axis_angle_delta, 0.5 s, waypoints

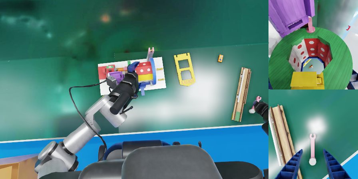R 220 -605 59, 38 -27 -88, -58 -81 0, 52. L 407 -18 119, 65 -46 -61, 70 5 71, 102. Camera 184 21 1071, 15 -1 -99, -6 -100 0

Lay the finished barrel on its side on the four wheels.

right position: 0.0 0.0 0.0; rotation: -0.10 0.80 -0.59 0.1; gripper: 5.3
left position: -2.9 2.0 2.5; rotation: 0.77 0.60 0.22 0.1; gripper: 10.2
